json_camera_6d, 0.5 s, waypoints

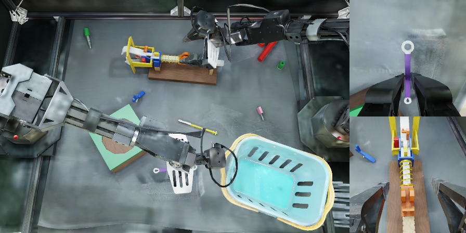R 27 -200 851, -84 8 54, 10 -95 31, 61. L 5 146 794, 0 32 95, 10 94 -32, 8. Camera 862, -2 -32 -95
{"right": {"position": [0.027, -0.200, 0.851], "rotation": [-0.540, -0.313, -0.782, 0.104, -0.946, 0.307], "gripper": 0.061}, "left": {"position": [0.005, 0.146, 0.794], "rotation": [0.995, -0.094, 0.030, 0.099, 0.942, -0.322], "gripper": 0.008}}

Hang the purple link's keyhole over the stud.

{"right": {"position": [0.027, -0.200, 0.851], "rotation": [-0.540, -0.313, -0.781, 0.106, -0.946, 0.306], "gripper": 0.062}, "left": {"position": [-0.003, 0.064, 0.756], "rotation": [0.929, -0.369, 0.018, 0.368, 0.919, -0.139], "gripper": 0.000}}
